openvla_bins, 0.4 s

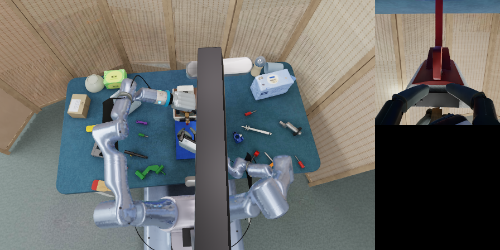R -1 17 1172, -3 -89 46, -100 3 0, 21, tips 3 76 130, 5 122 137, -7 87 84, -25 86 81, -44 91 80. L -3 -46 1113, 6 52 85, 100 -7 -3, 17, tips -1 73 134, 1 115 142, 11 83 87, 29 84 82, 48 90 80. Camera 1253, -1 -37 -93

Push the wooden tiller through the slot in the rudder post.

128 128 128 128 128 128 68 128 128 128 128 128 128 128 128 128 128 128 128 128 128 128 128 128 128 128 128 128 0 128 128 128 128 128 128 128 128 128 128 128 128 128 128 128
